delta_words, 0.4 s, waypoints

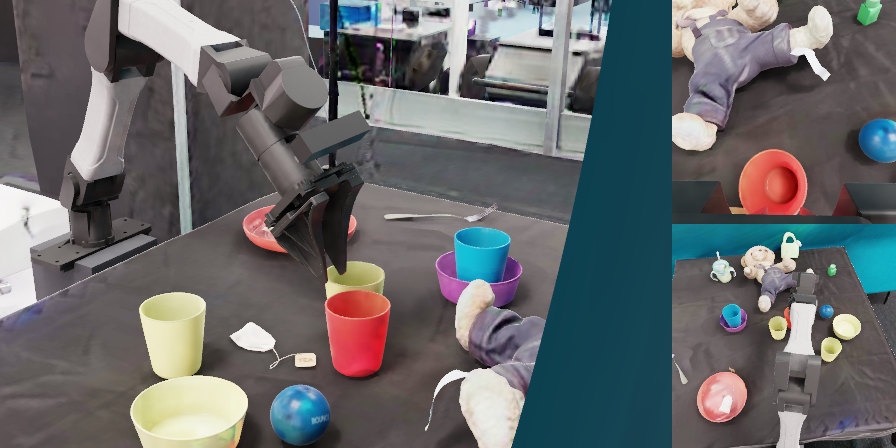R -8 443 980, 54 72 -43, -70 10 -71, 28. Camera 568, 0 37 93, 100 0 0

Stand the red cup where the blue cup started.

R left 11 down 2 near 9 tipaway 2 cw 2 tipright 1 close 1
